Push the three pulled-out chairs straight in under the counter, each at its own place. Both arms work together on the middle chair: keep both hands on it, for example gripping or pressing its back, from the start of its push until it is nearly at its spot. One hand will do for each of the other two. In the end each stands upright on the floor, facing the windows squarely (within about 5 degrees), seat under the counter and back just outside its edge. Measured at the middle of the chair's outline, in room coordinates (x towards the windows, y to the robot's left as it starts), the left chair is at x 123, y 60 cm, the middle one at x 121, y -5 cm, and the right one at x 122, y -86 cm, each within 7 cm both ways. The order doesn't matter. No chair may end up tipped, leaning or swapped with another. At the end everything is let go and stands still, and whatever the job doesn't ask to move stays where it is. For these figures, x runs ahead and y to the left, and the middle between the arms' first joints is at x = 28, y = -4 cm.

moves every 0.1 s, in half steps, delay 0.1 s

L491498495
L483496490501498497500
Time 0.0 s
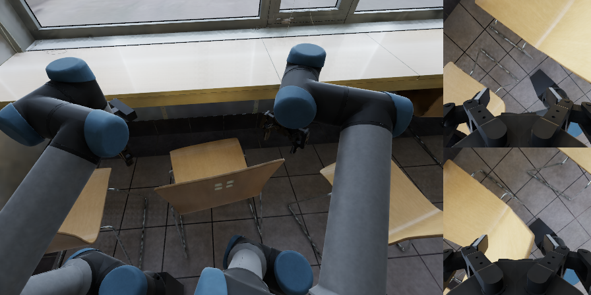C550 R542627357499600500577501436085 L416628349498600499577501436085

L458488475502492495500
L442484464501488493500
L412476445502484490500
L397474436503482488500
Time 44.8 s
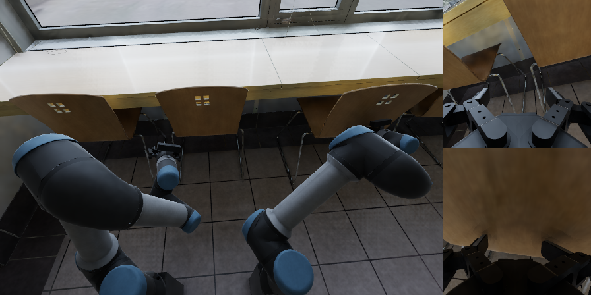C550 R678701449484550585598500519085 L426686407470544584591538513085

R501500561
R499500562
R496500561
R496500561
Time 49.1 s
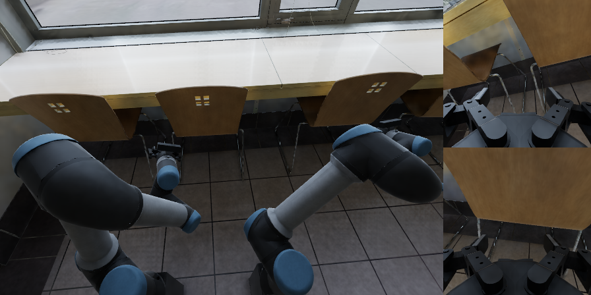C550 R681695440483550585598499519085 L426686407470544584591538513085

hold
hold
hold
hold
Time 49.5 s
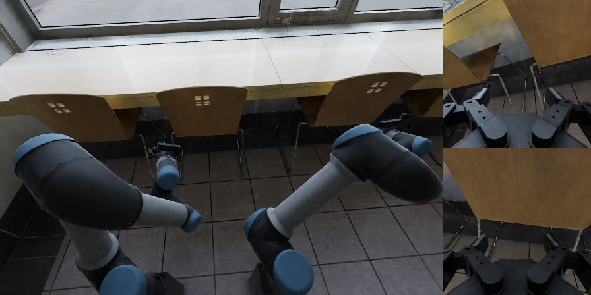C550 R681695440483550585598499519085 L426686407470544584591538513085

hold
hold
hold
hold
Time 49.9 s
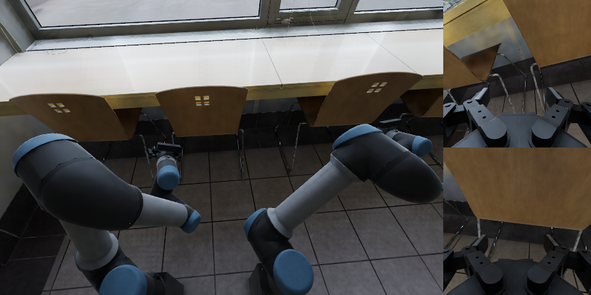C550 R681695440483550585598499519085 L426686407470544584591538513085

done
